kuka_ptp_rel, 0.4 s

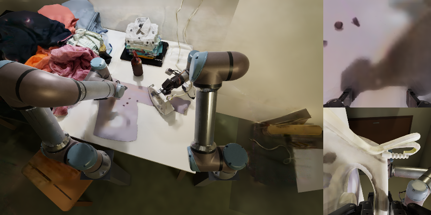R joints 91 -46 91 -42 -38 -87, 403 4 113, -62 79 2, 7 2 100, 23. L joints 71 -74 128 -143 -90 -43, 467 321 3, 1 0 -100, -41 91 -1, 87. Camera -192 -32 1053, 47 2 -88, 0 -100 -2

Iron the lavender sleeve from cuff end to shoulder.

R: PTP_REL {A1 2.08, A2 1.25, A3 -2.54, A4 1.40, A5 2.08, A6 -0.13}
R: GRIP(0.1)
L: GRIP(87.6)
